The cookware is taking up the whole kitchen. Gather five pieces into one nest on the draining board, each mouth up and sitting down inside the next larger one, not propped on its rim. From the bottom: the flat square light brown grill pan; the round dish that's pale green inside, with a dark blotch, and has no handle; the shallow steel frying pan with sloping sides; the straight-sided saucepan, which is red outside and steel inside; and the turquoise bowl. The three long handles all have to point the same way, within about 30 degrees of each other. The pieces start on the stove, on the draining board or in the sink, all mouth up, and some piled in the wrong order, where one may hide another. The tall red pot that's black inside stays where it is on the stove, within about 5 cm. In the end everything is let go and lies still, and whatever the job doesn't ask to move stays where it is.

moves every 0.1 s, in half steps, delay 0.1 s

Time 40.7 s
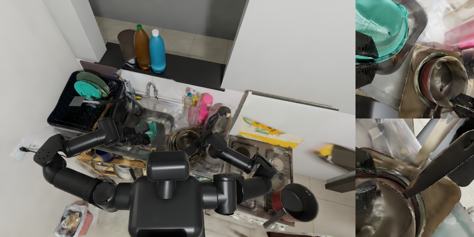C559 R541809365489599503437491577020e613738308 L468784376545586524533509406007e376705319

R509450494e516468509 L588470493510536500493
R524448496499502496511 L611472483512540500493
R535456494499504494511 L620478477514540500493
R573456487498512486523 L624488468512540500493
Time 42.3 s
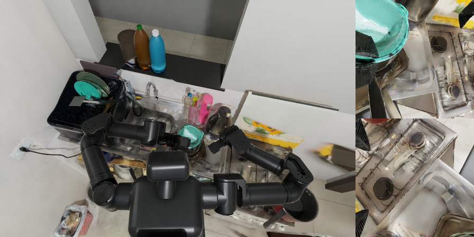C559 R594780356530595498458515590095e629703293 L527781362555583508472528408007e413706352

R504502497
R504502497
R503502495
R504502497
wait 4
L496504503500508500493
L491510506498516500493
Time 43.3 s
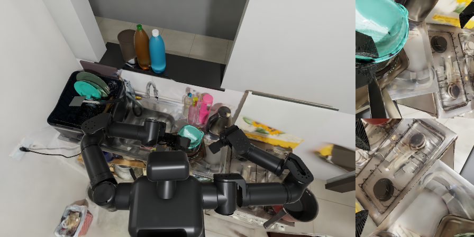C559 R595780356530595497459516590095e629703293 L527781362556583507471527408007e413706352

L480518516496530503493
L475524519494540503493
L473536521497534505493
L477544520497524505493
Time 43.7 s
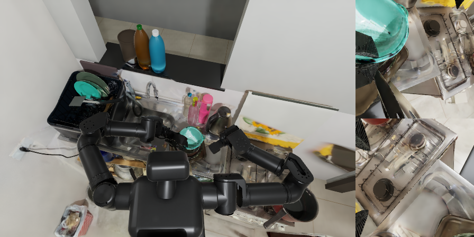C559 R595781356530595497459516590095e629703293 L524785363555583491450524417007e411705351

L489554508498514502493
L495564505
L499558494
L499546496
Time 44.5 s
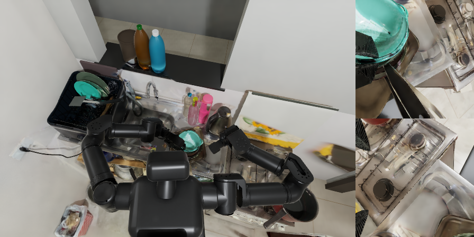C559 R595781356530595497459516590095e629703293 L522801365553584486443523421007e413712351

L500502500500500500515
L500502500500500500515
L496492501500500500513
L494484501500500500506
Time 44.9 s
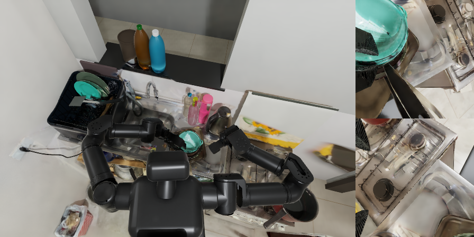C559 R595781356530595497459516590095e629703293 L522802365553584486443523421018e413711351

L490462504
L487444504
L452432515497496505517
L419428522494492509517
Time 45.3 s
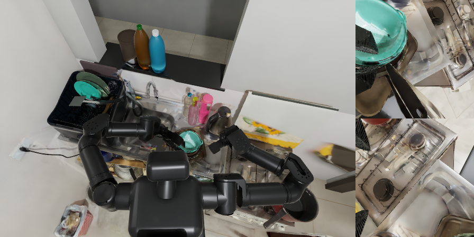C559 R595781356530595497459516590095e629703293 L519794365552584485443521421023e409707349

L391434536494488511527
L378440536494488513520
L372450537494484511528
L375452538493482507520
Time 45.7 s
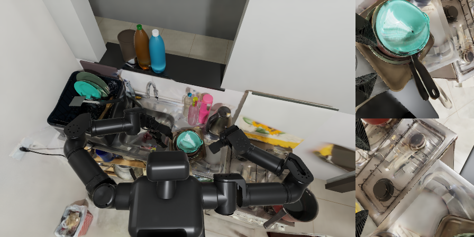C559 R595781356530595497459516590095e629703293 L496783371545588484448511415051e396699342

L394462531494482503528
L416466529500482500520
L446476518500488498525
L469484509502494498517
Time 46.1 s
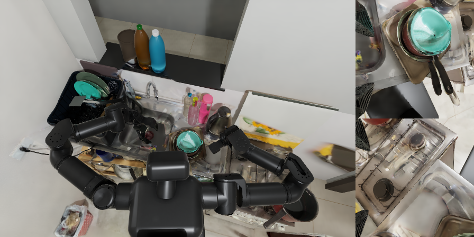C559 R595781356530595497459516590095e629703293 L476776377545588486459507409080e385696332

L487492504502498498510
L496496501
hold
hold
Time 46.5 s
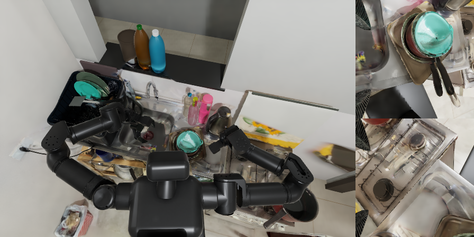C559 R595781356530595497459516590095e629703293 L473775378547588488460508409094e383696329

hold
hold
hold
hold
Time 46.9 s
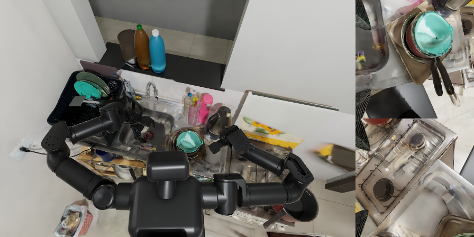C559 R595781356530595497459516590095e629703293 L473774378547588488460508409094e383696329

hold
hold
hold
hold
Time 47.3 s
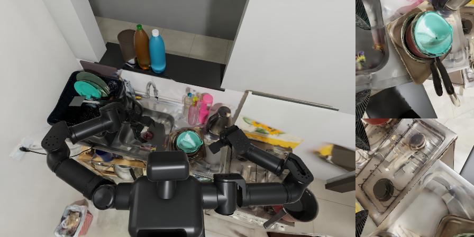C559 R595781356530595497459516590095e629703293 L473774378547588488460508409094e383695329

hold
hold
hold
hold
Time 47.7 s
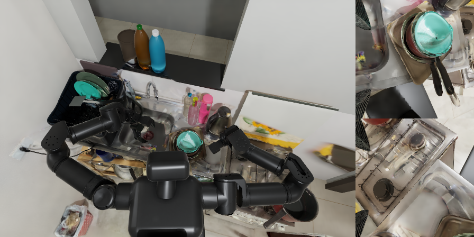C559 R595781356530595497459516590095e629703293 L473774378547588488460509409094e383695329

done
